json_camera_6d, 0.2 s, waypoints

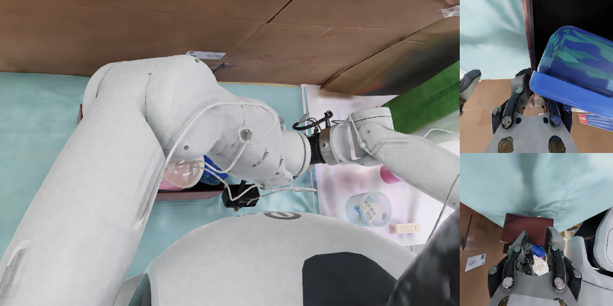R 71 18 983, -80 19 57, 15 98 -12, 35. L -23 -23 951, -39 -9 92, -92 0 -39, 3. Camera 972, 37 -17 -91
{"right": {"position": [0.071, 0.018, 0.983], "rotation": [0.579, 0.015, 0.815, 0.150, 0.981, -0.125], "gripper": 0.035}, "left": {"position": [-0.023, -0.023, 0.951], "rotation": [-0.030, 0.996, 0.084, -0.922, 0.005, -0.386], "gripper": 0.003}}

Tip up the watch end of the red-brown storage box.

{"right": {"position": [0.072, 0.018, 0.983], "rotation": [0.578, 0.014, 0.816, 0.151, 0.981, -0.124], "gripper": 0.034}, "left": {"position": [-0.022, -0.024, 0.943], "rotation": [-0.021, 0.996, 0.087, -0.935, 0.011, -0.354], "gripper": 0.000}}
